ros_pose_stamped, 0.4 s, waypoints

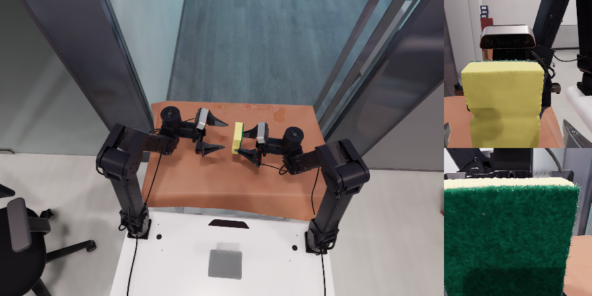R 298 -17 186, 6 100 -1, 100 -6 -2, 62. L 297 39 220, -7 -100 0, -100 7 2, 84. Camera -164 26 975, 48 2 -88, 8 -100 2
right_pose: {position: {x: 0.2979, y: -0.0166, z: 0.1855}, orientation: {x: -0.522, y: -0.482, z: -0.508, w: 0.487}}
right_gripper: {position: 0.0619}
left_pose: {position: {x: 0.2971, y: 0.0391, z: 0.2200}, orientation: {x: 0.490, y: -0.512, z: 0.476, w: 0.520}}
left_gripper: {position: 0.0842}

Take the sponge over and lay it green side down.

right_pose: {position: {x: 0.2978, y: -0.0166, z: 0.1854}, orientation: {x: -0.522, y: -0.483, z: -0.508, w: 0.486}}
right_gripper: {position: 0.0554}
left_pose: {position: {x: 0.2972, y: 0.0003, z: 0.2215}, orientation: {x: 0.495, y: -0.507, z: 0.482, w: 0.515}}
